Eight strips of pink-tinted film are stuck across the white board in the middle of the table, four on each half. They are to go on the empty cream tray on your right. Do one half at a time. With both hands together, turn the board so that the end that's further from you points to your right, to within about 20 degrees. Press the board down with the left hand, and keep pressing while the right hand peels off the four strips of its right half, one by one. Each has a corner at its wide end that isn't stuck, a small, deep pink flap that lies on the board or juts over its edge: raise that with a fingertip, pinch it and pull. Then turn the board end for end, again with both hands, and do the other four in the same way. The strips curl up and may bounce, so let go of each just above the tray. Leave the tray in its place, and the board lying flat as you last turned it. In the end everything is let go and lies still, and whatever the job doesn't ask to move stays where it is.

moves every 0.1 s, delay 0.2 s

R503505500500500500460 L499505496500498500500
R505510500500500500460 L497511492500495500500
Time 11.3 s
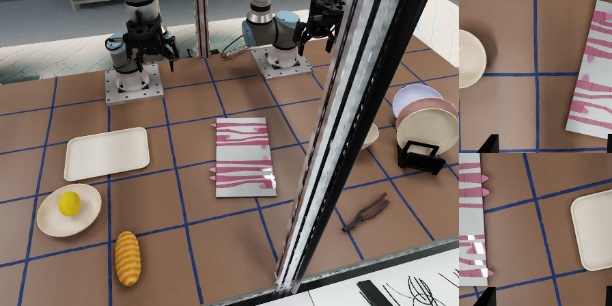C548 R445643461502600503400502498089 L564638478500600494403498476088

R514525499500500500460 L493527481501488500500
R521538498 L489541470501482500500
R530554497499500500460 L485558458501475500500
R537566497499500500460 L481571449501470500500
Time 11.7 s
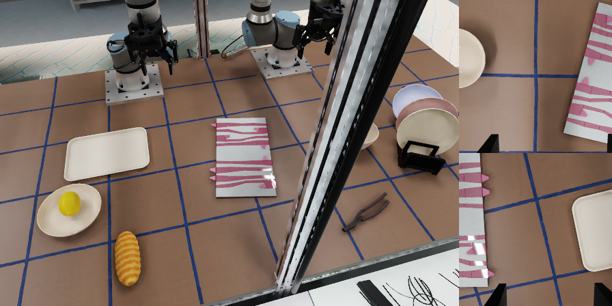C548 R447646461502600503400502499058 L564642476500600495405498470088

R541574497499500501460 L479580442501467500500
R544579497499500501460 L477585439502466500500
R545582497499500501465 L477588437502465500500
R545583497499500501480 L476588436502465501500
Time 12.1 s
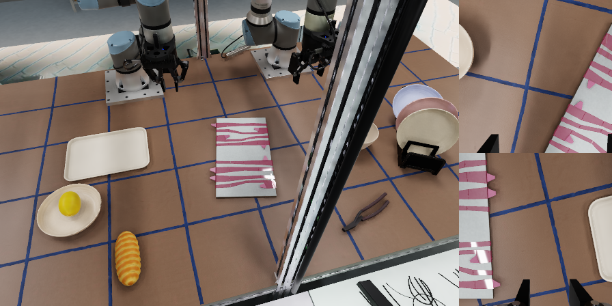C548 R456662460502600502400502499020 L559659463501600496415499447088

R545583497499500500490 L476589435501465501500
R545583497499500500491 L476589435501464501500
R543584497 L476590436501464501500
R542585498 L477591438501464501500
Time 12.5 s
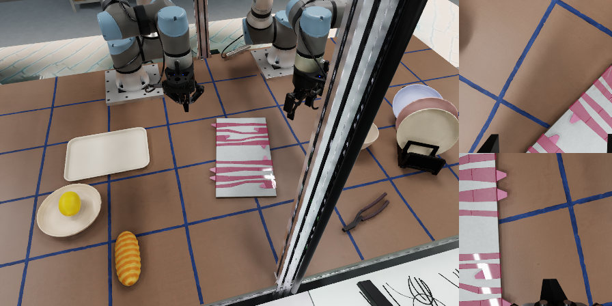C548 R467682459501600501400501499000 L554680448501600498434499425088

R538587498 L478594442501464501500
R534589499499499501500 L480597446501464501500
R526585499 L484595458501466501500
R519581500 L488592469501467501500
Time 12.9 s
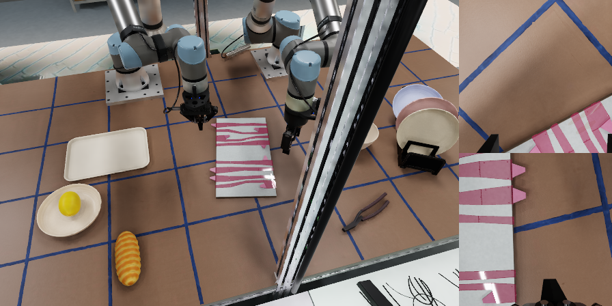C548 R477702458501600501400501499000 L548702433501600499460500408088

R512566500 L492575480501473501500
R507552500 L495560489500479501500
R503534501 L497539494500486500500
R501520501 L498524497500492500500
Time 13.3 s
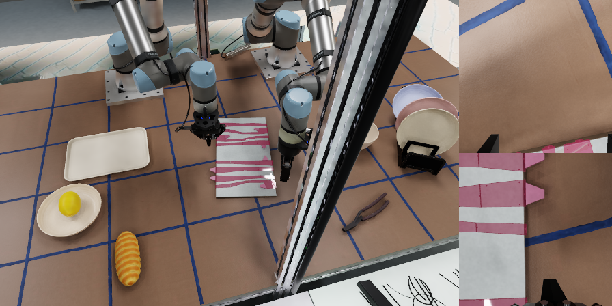C548 R481719458501600500400501498000 L546721426500600500482500402088

R501511501 L499513499500496500500
R501505500 L499507500
R501503500 L499504500
L499502500
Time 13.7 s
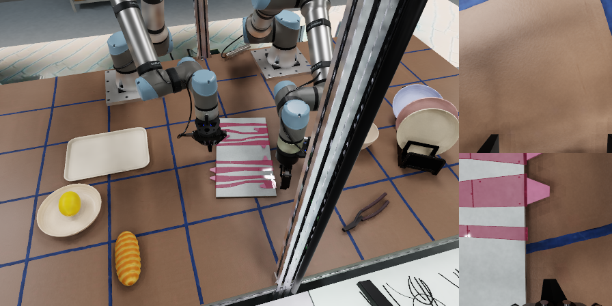C548 R481725458500600500400500498000 L545728425500600500491500400088

hold
hold
hold
hold
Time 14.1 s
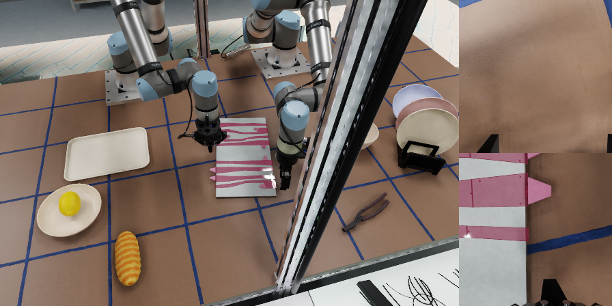C548 R481726458500600500400500498000 L545729425500600500491500400088

hold
R499500500 L501500501
R499501499 L501501501
L501502501
R500502499 L501502500
R500503500 L501502500
R500503500 L501502500
R500504500 L501503500
R499504500 L501503500
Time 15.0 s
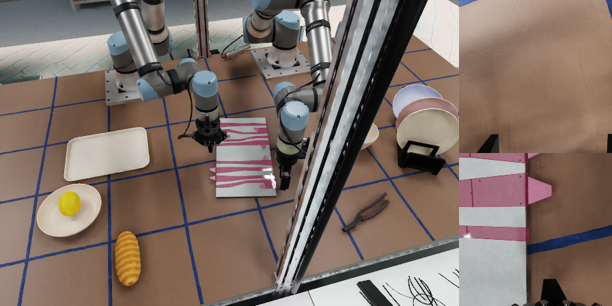C548 R481726458500600500400500498000 L545729425500600500491500400088

R499504500 L501503500
R499504500 L501503500
R500504499 L501503500
R500503499 L501503500
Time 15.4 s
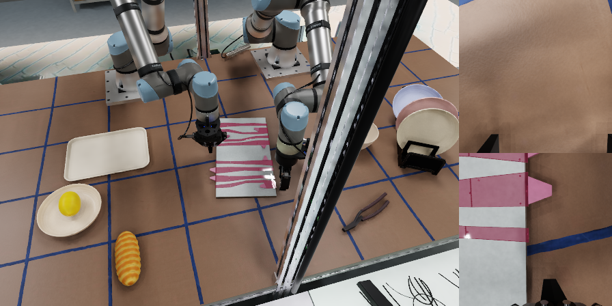C548 R481727458500600500400500498000 L545730425500600500491500400088

R500504499 L501503500
R500504499 L501503500
R500503499 L501502500
R499504500
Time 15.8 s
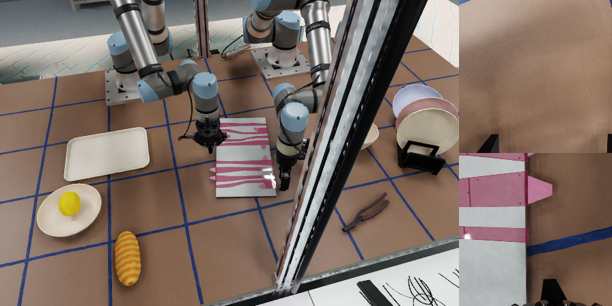C548 R481727458500600500400500498000 L545730425500600500491500400088

R499504500 L501502500
R499504500
R499504500
R500504500 L501502500
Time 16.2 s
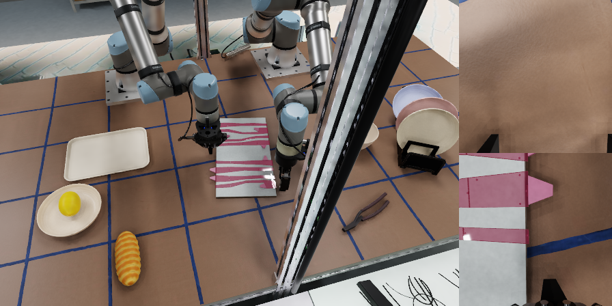C548 R481728458500600500400500498000 L545731425500600500491500400088

R500504500
R500504499
R499504500
R499504500
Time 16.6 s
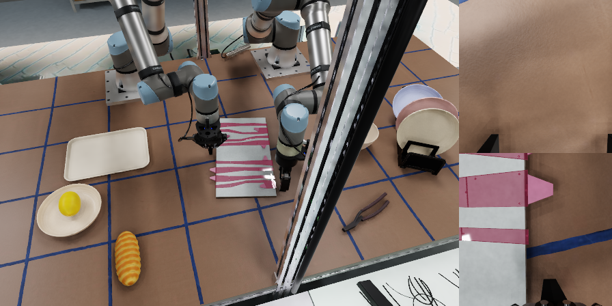C548 R481729458500600500400500498000 L545731425500600500491500400088

R499504500
R499504500
R500503499
R500504499
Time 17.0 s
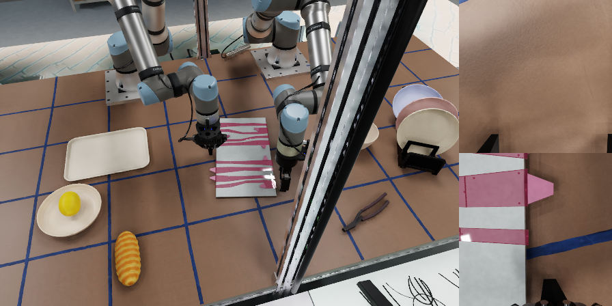C548 R481730458500600500400500498000 L545731425500600500491500400088

R500504499
R500504499
R500504499
R500500500
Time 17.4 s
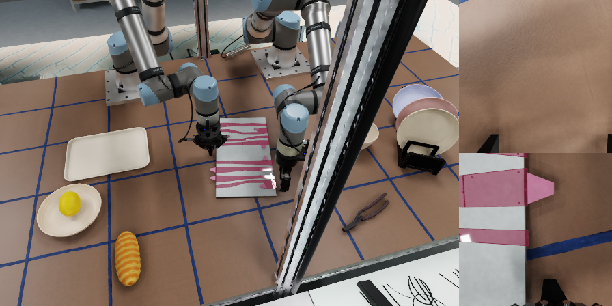C548 R481730458500600500400500498000 L545731425500600500491500400088

hold
R500499501
R500498501
R500497501
R500497500
R500497500
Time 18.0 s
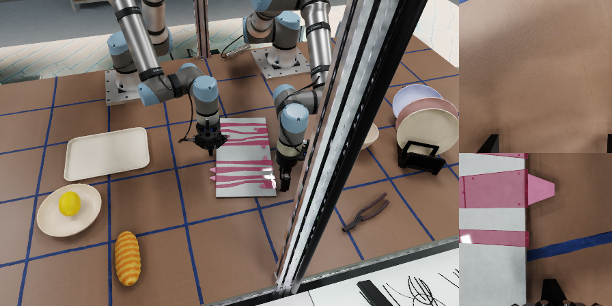C548 R481730458500600500400500498000 L545731425500600500491500400088

R500498499 L500501500
L500502500
L500503500
L500503500
L500503500
L500503500
L500503500
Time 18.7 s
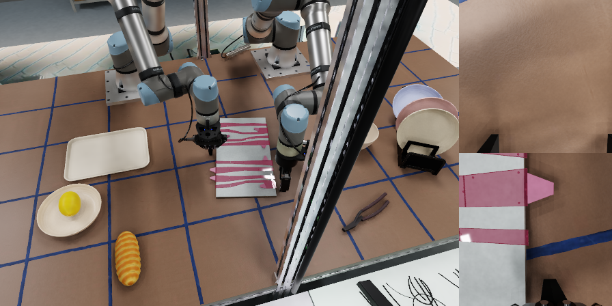C548 R481730458500600500400500498000 L545732425500600500491500400088

L500503500
L500503500
L500502500
hold
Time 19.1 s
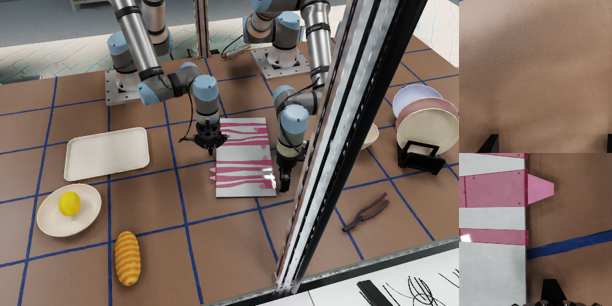C548 R481730458500600500400500498000 L545733425500600500491500400088

L500500500
hold
L500499500
L500498501
L500497501
L500496501
L500495501
L500494501
L500493500
L500493500
L500494499
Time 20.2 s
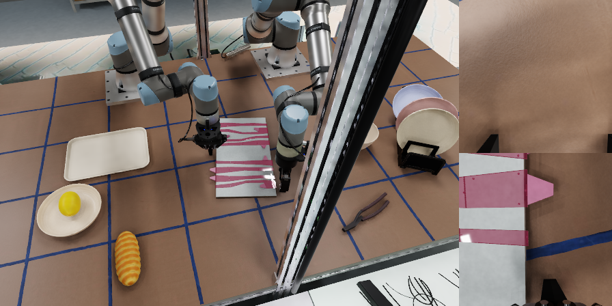C548 R481730458500600500400500498000 L545733426500600500491500400089

L500494499
L500495499
L500495499
L500495499
L500497499
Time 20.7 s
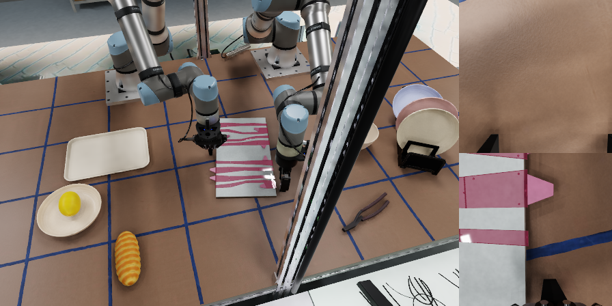C548 R481730458500600500400500498000 L545732426500600500491500400089

L500498499
hold
hold
hold
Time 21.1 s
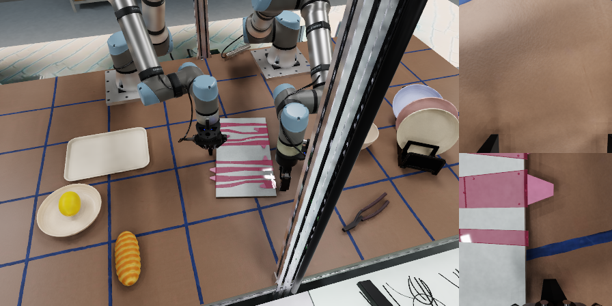C548 R481730458500600500400500498000 L545731426500600500491500400089

hold
R502500501 L497501500
R503499501 L495500499
R503500501 L495500499
R503500501 L496500499
R502500501 L498501500
L499502500
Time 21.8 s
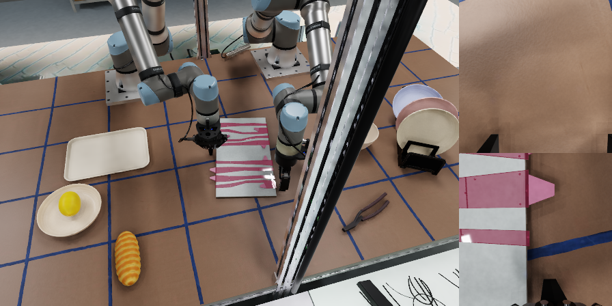C548 R482730458500600500400500498000 L545730425500600500491500400089

L499503501
L499503501
L500503501
L500502501
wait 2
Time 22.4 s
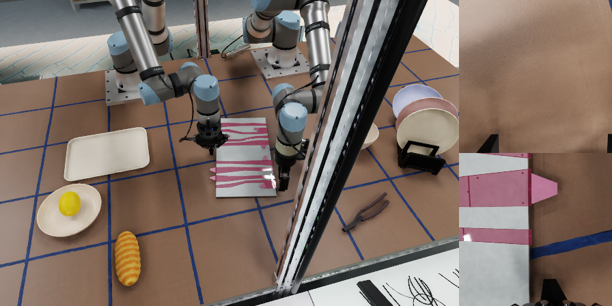C548 R482730459500600500400500498000 L544730425500600500491500400089

R500500499 L500503501
L500505501
L500504500
L500503500
hold
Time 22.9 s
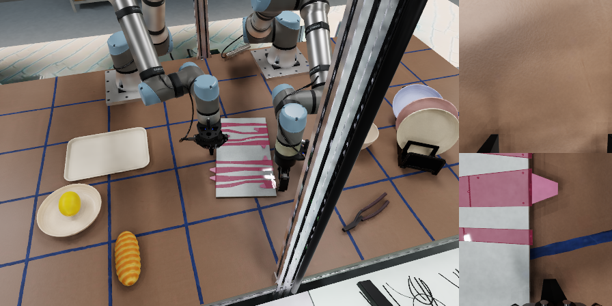C548 R482730458500600500400500498000 L544731425500600500491500400089

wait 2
R500500501500501500500 L498499498
R501499502500503500500 L496499497500502500500
R501499506500507500500 L491499493500506500500
R502499510500510500500 L486498489500510500500
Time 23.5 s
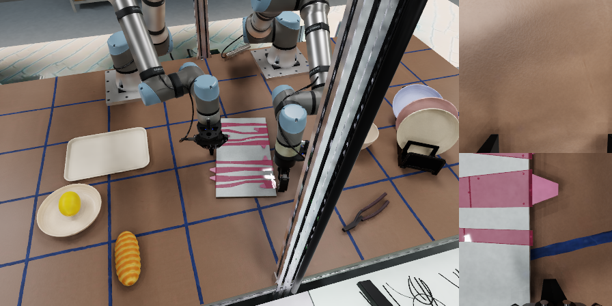C548 R482730458500600500400500498000 L544732425500600500491500400089

R504499516500515500500 L479498484500515500500
R506499520499519500500 L473499480500520500500
R508499525499525500500 L465499477500526500500
R510499530499530500500 L458499475500530500500
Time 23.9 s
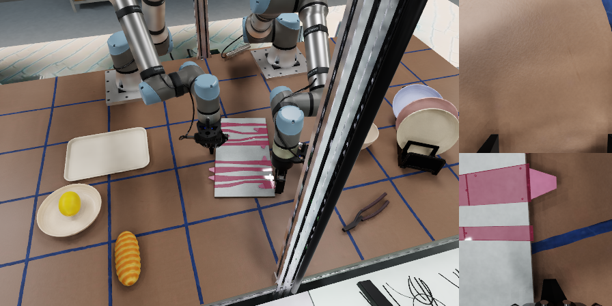C548 R483730460500600501400500506000 L541732423500600500484500401089

R512499533500534500500 L452499476500534500500
R514499534500536500500 L447499477500536500500
R517499534500537500500 L444499481500538500500
R520499534500538500500 L442499484500538500500
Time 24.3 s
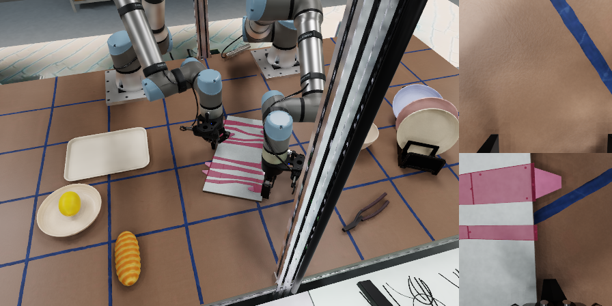C548 R485730468500600500406500533000 L530732417500600500458500409089

R523499532499538500500 L440499489500539500500
R526498531499539500500 L439499493500539500500
R528498528499539500500 L439499499500539500500
R530498526499539500500 L439499503500539500500
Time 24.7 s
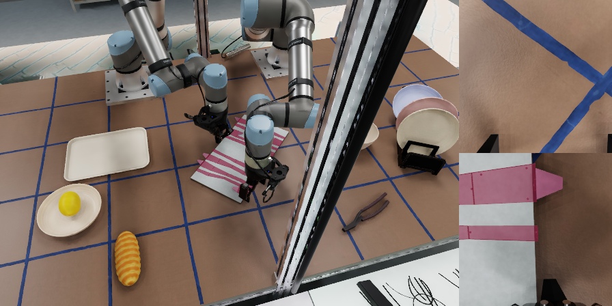C548 R490730476500600500421500561000 L517732413500600500432500427089

R531499523500538500500 L440499508500539500500
R533499521500538500500 L442499512500538500500
R531500517500535500500 L447499515500535500500
R530500515500532500500 L452500517500533500500
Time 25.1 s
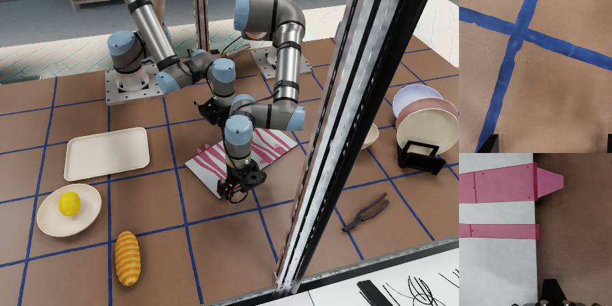C548 R496729481500600500441500581000 L504732414500600500414500449089

R526500511500527500500 L460500517500528500500
R523500509500523500500 L466500516500524500500
R518500506500518500500 L475499513500518500500
R513500504500513500500 L482497510500513500500
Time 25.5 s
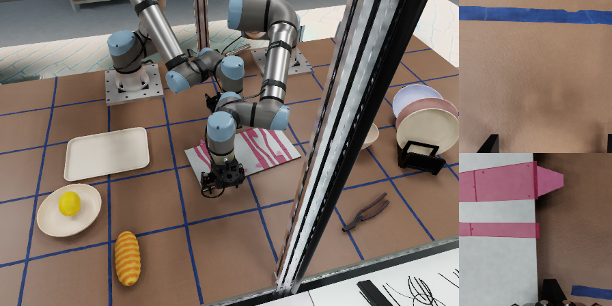C548 R503729484500600500465500594000 L492732417500600500403500475089

R509500503500508500500 L488496506500508500500
R505500502500505500500 L493496503500505500500
R503500501 L496496502
L498496501
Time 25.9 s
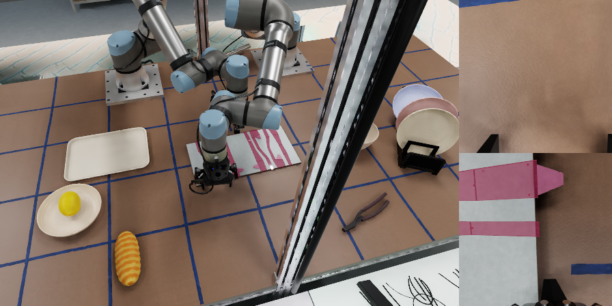C548 R507729486500600500478500597000 L487733420500600500401500487089

L499496500
L499496500
L499496500
L499497499
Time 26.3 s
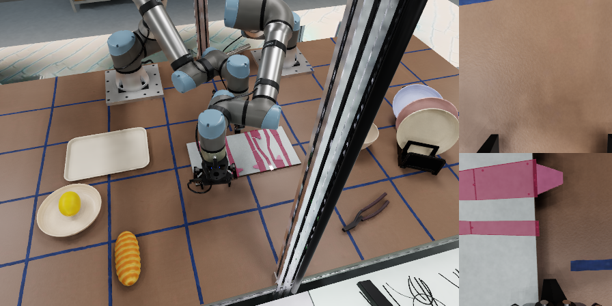C548 R507729486500600500479500598000 L487732421500600500401500489089

L500498499
hold
hold
hold
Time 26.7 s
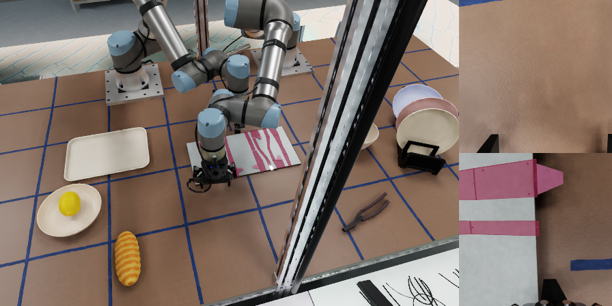C548 R507729486500600500479500598000 L486732421500600500401500489089

hold
R500496501 L501493499500500500460
R500492501 L501486498500500500460
R497479502 L506466500500500500460
R494466501 L512447501
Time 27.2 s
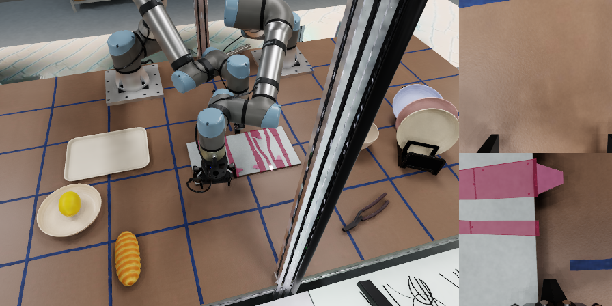C548 R507729486499600500479500598000 L486731420500600500401500489089

R485455497 L536448515500500500460
R475448492 L559454528500500500460
R464448486500499499500 L580469542500500500460
R457449481 L594481551500500500460
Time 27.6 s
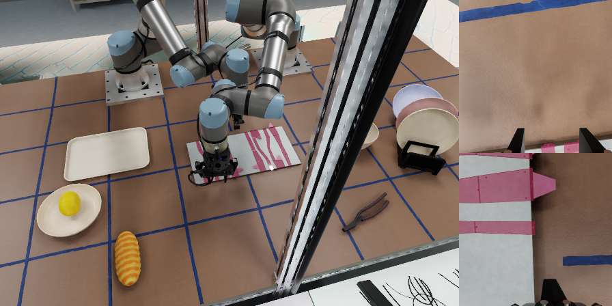C548 R506723486499600500478500598000 L490721421500600500401500489049

R453452475 L599490559499499500460
R453454470 L601496565498499500473
R462457460500499500500 L597500572491498499487
R471460452 L594502578485496498491
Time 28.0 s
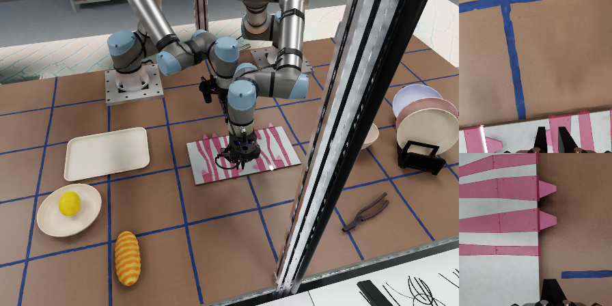C548 R495709481500600500477500597000 L514715433500600499401500489009

R487464444 L590504582473494496500
R499468439 L588505585464491494500
R509475440499499500500 L578514578459490492500
R515480443 L569523571457490491500
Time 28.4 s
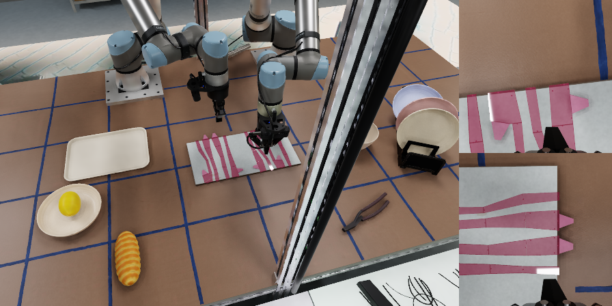C548 R489701471500600500477500597000 L534715449501599487401500486000

R515486454 L549527553463491492500
R513490464 L533529537469492493500
R508494476 L520523525478495495500
R504496485 L511516516487496497500
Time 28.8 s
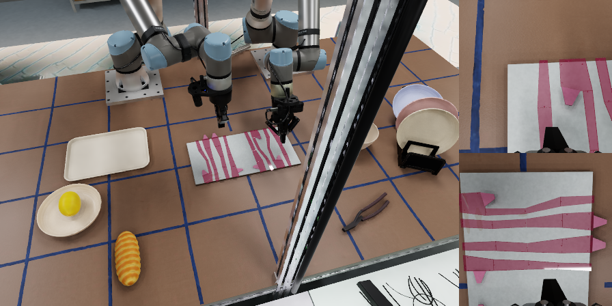C548 R493696458500600500476500597000 L550719464509590457402500478000

R501498492 L506510509493498498500
R500499496 L503506505497499499500
R499500497 L502504503
R499500498 L501503502
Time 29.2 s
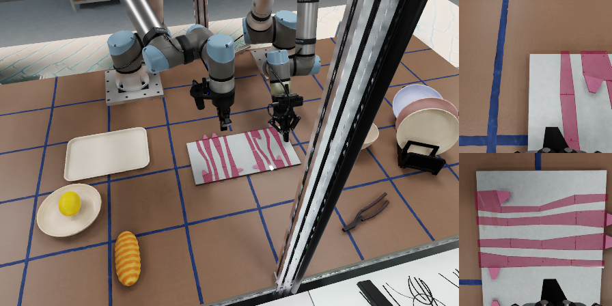C548 R494695454500600499476501597000 L554723468514582445403499475000

L501503502
L500502501
hold
hold
